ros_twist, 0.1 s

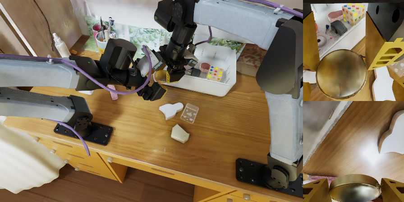R 225 73 124, -14 21 -97, -75 -66 -3, 54. L 195 93 119, 54 -67 -51, -77 -63 1, 87. Camera -198 20 560, 56 13 -82, 25 -97 1

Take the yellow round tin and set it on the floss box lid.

right_twist: {linear: {x: 0.000, y: 0.000, z: 0.000}, angular: {x: 0.02, y: 0.03, z: -0.01}}
right_gripper: {position: 0.013}
left_twist: {linear: {x: 0.000, y: 0.000, z: 0.000}, angular: {x: 0.03, y: -0.01, z: 0.02}}
left_gripper: {position: 0.088}
